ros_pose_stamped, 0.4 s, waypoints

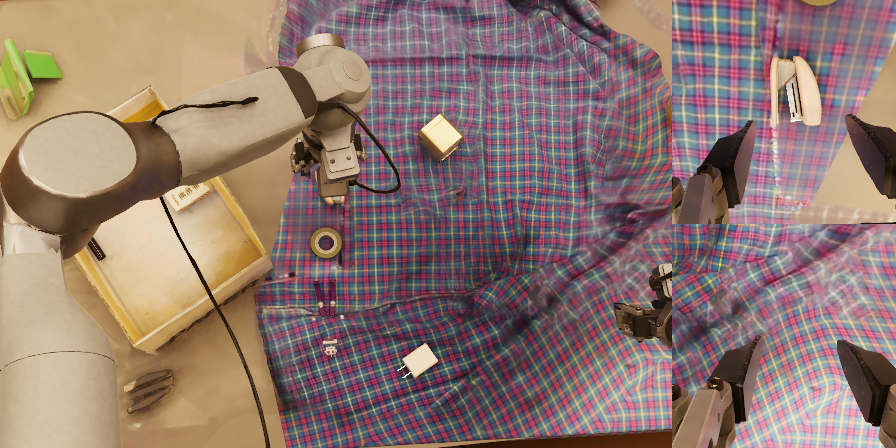R 283 -375 151, 31 3 -95, 8 -100 0, 52. L 506 35 59, 0 1 -100, -17 99 1, 58. Camera 146 28 1238, 23 0 -97, -1 -100 0
right_pose: {position: {x: 0.2829, y: -0.3751, z: 0.1510}, orientation: {x: -0.987, y: -0.041, z: -0.155, w: 0.009}}
right_gripper: {position: 0.0516}
left_pose: {position: {x: 0.5056, y: 0.0352, z: 0.0590}, orientation: {x: -0.083, y: 0.997, z: 0.003, w: 0.001}}
left_gripper: {position: 0.0580}

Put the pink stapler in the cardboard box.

right_pose: {position: {x: 0.2828, y: -0.3749, z: 0.1510}, orientation: {x: -0.987, y: -0.040, z: -0.155, w: 0.009}}
left_pose: {position: {x: 0.4991, y: 0.0335, z: 0.0217}, orientation: {x: -0.087, y: 0.996, z: 0.003, w: 0.000}}
left_gripper: {position: 0.0576}
